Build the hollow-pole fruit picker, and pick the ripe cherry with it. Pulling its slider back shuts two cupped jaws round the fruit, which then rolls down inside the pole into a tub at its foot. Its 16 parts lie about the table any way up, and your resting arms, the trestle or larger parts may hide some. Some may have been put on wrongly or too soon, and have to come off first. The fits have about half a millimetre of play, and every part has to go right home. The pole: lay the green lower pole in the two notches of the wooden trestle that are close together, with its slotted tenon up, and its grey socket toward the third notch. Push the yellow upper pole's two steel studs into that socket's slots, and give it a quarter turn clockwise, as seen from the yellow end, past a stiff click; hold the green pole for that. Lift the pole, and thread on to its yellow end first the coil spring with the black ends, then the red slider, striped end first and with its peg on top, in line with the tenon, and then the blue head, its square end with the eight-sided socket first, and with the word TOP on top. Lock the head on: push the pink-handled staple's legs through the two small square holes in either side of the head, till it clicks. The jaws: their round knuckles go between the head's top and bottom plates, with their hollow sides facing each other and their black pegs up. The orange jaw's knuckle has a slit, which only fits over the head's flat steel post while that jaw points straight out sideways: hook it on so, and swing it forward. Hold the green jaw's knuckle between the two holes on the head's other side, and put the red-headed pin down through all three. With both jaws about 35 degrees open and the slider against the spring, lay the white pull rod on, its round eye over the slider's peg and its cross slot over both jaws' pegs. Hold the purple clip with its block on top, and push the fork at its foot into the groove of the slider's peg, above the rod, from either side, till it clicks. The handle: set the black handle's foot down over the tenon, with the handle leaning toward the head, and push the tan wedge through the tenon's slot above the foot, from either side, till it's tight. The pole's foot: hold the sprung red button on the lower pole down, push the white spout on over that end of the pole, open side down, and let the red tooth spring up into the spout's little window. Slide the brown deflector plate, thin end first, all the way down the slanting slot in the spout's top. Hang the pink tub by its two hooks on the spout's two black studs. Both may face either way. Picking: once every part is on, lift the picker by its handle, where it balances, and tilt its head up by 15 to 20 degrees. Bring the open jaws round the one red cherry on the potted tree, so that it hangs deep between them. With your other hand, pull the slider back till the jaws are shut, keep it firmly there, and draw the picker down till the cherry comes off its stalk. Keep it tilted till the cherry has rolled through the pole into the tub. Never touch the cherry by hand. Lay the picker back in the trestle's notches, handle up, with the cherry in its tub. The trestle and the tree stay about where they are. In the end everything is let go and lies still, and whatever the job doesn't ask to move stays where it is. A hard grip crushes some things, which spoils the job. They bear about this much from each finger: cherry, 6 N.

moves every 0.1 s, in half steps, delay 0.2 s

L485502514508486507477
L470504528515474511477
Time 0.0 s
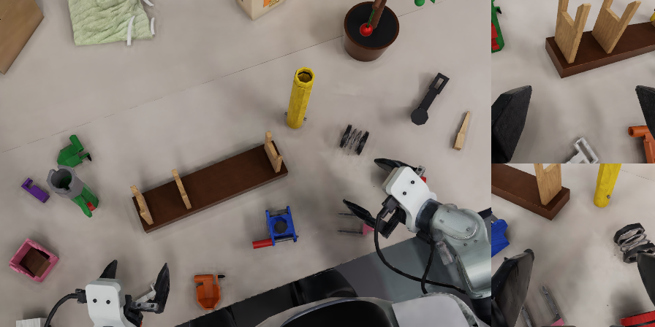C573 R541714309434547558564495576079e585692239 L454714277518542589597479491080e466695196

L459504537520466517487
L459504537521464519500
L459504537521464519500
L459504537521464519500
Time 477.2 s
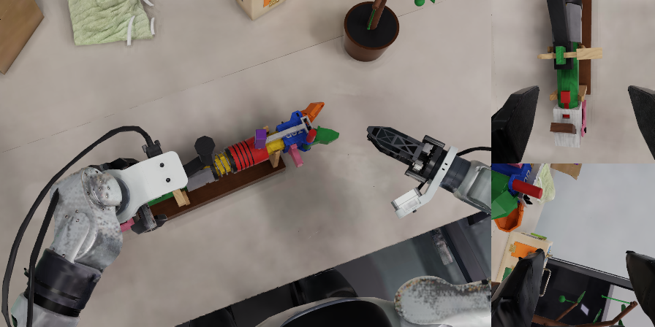C573 R540685319414508551478405479062e589645265 L465688298528593526538514409068e440647243

hold
hold
hold
hold
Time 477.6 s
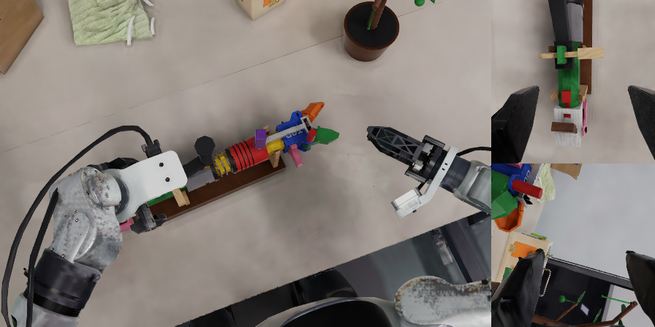C573 R540685319414508551478405479062e589645265 L465688298528593526538514409068e440647243

hold
hold
hold
hold
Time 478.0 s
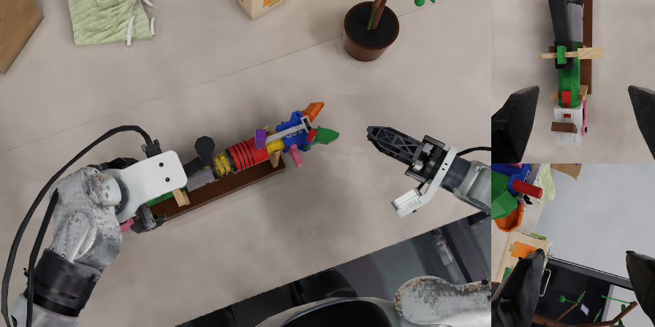C573 R540685319414508551478405479062e589645265 L465688298528593526538514409068e440647243

hold
hold
hold
hold
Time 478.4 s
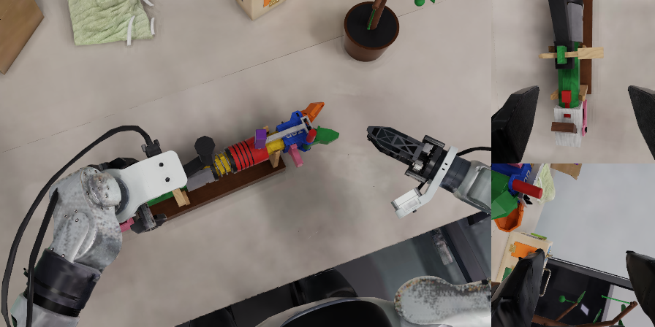C573 R540685319414508551478405479062e589645265 L465688298528593526538514409068e440647243

done
